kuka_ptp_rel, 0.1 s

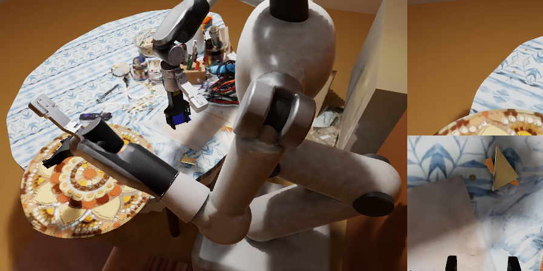R joints 82 33 -102 -109 4 21 67, 284 -35 113, -11 15 -98, 58 81 5, 46. L joints -16 18 7 -103 -27 61 8, 563 227 184, 79 -11 -60, -14 -99 -1, 69. Camera 15 655 924, 17 -62 -77, -97 -26 0

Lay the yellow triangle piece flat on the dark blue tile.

R: PTP_REL {A1 0.02, A2 -2.65, A3 -1.40, A4 1.31, A5 -1.31, A6 -2.15, A7 -0.33}
R: GRIP(46.1)
